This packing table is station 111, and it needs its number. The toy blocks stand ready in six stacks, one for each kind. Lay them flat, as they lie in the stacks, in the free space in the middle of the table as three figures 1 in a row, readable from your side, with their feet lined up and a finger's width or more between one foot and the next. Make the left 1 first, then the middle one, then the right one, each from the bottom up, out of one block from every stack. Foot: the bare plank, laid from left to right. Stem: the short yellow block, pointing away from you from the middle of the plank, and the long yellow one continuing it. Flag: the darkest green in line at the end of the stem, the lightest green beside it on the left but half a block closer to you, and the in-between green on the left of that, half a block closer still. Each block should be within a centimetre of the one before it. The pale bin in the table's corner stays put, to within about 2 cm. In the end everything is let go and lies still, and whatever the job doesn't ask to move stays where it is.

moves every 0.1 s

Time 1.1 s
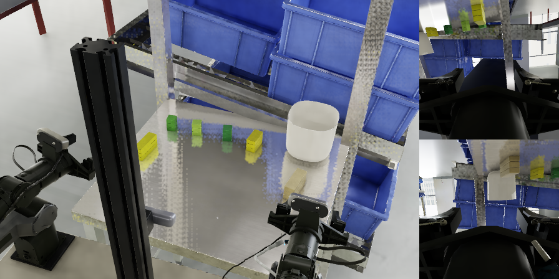C538 R554693425531525592406493533086 L422686472550515585416486552085

R500502507489499505468
R500505514479498510468
R500506532464498517482
R499505548454498522500
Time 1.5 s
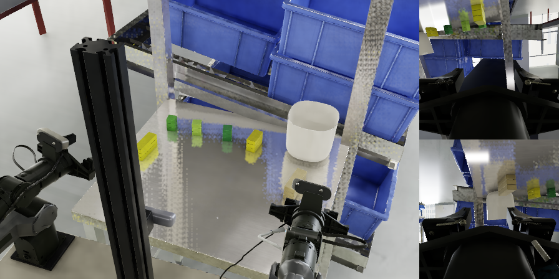C538 R554696428526548584406491534054 L422686472550515585416486552085

R499507559454500522500
R500510561457502518500
R501514559463504513500
R500515556466506510500
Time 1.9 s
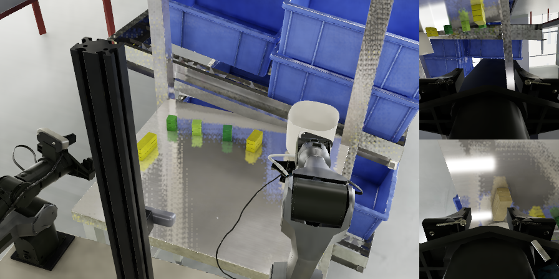C538 R554701452509589545411487543054 L422686472550515585416486552085

R499511555471508507500
R501506553473509504500
R502500537480508502500
R502496521486506500500
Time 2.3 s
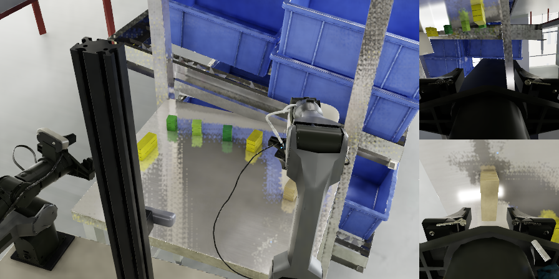C538 R554708472506598520416494554054 L422686472550515585416486552085

R502490503492503499500
R502486494495501499500
R502483489497500499500
R502483489
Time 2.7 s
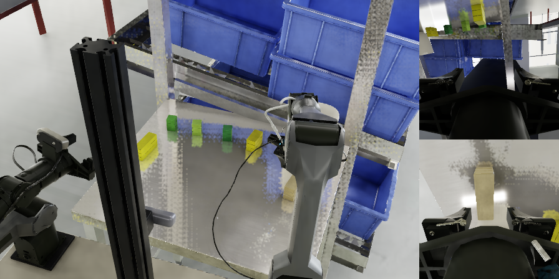C538 R554709474505598516417495556054 L422686472550515585416486552085

R502483489
R502483489
R502484489
R502488493
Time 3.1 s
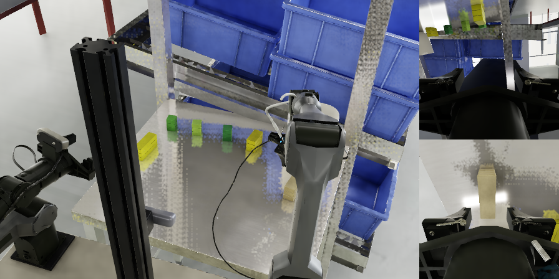C538 R554706473506599515417496556054 L422686472550515585416486552085

R501494495
R501498497
hold
hold
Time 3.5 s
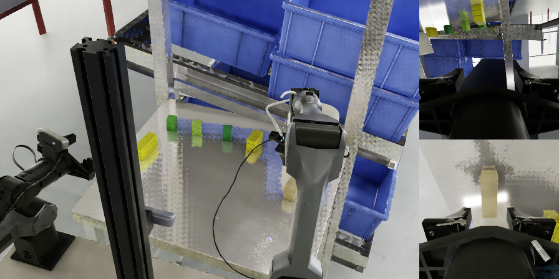C538 R555705472506599515417497556054 L422686472550515585416486552085

hold
hold
R499512499
R498523498
R498531498499500500500
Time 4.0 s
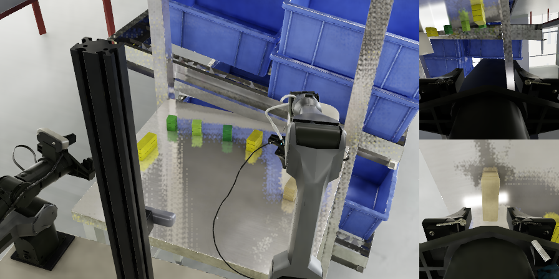C538 R554708471506599514416497555054 L422686472550515585416486552085

R498533500498500500500
R499524501
R499514502
R499508501
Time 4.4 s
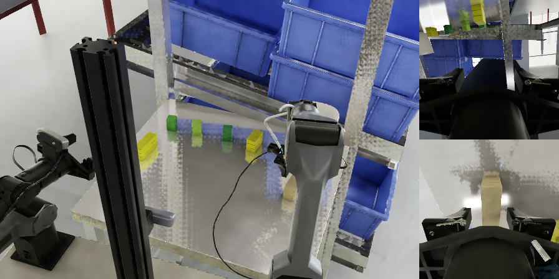C538 R554713471507599513416498554054 L422686472550515585416486552085

R499506501
R498506501
R498506501
R499505500
